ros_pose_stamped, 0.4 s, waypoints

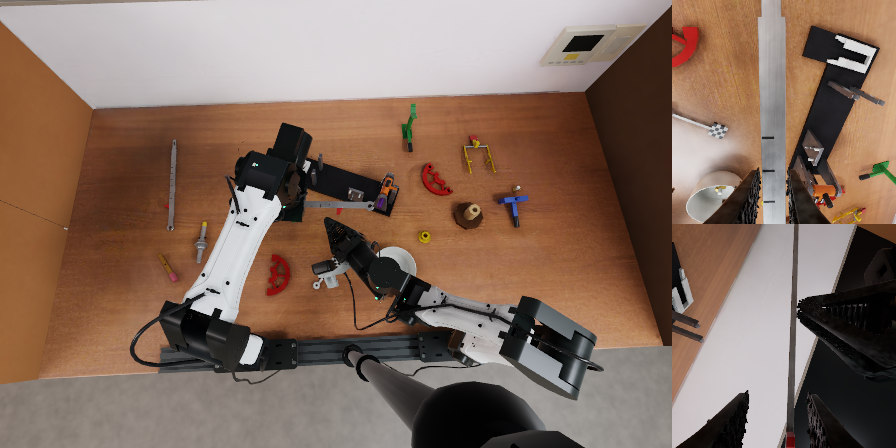R 268 52 228, 81 57 -9, -14 34 93, 31. L 317 131 234, 21 -5 -98, 97 -12 21, 13. Camera 29 56 949, 31 -2 -95, -5 -100 0
right_pose: {position: {x: 0.2680, y: 0.0516, z: 0.2275}, orientation: {x: 0.216, y: 0.705, z: 0.534, w: 0.414}}
right_gripper: {position: 0.0308}
left_pose: {position: {x: 0.3170, y: 0.1306, z: 0.2339}, orientation: {x: 0.746, y: 0.657, z: 0.061, w: 0.089}}
left_gripper: {position: 0.0129}

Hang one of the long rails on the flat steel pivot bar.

right_pose: {position: {x: 0.2723, y: 0.0555, z: 0.2326}, orientation: {x: 0.210, y: 0.700, z: 0.539, w: 0.419}}
right_gripper: {position: 0.0307}
left_pose: {position: {x: 0.3170, y: 0.1306, z: 0.2340}, orientation: {x: 0.746, y: 0.657, z: 0.061, w: 0.089}}
left_gripper: {position: 0.0000}
